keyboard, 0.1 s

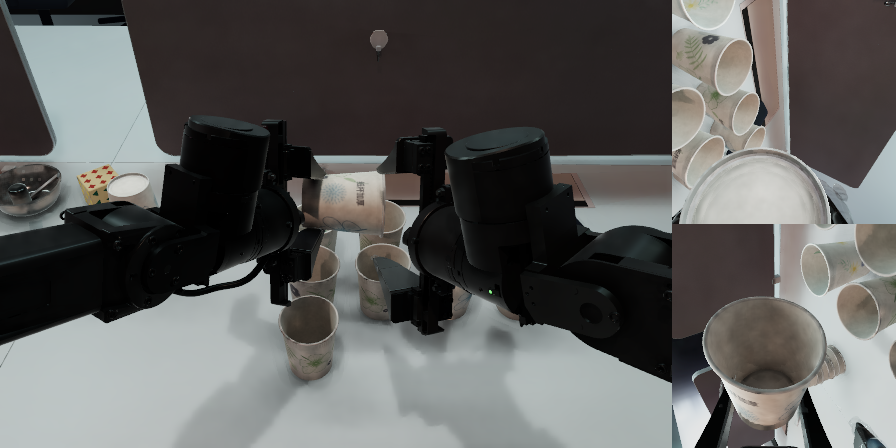R 45 337 402, -42 42 80, 0 89 -47, 86. L -19 362 456, 44 43 79, 1 -88 47, 56. Camera 583, 0 65 76, 100 0 0

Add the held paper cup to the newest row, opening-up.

R> s1 L> x7
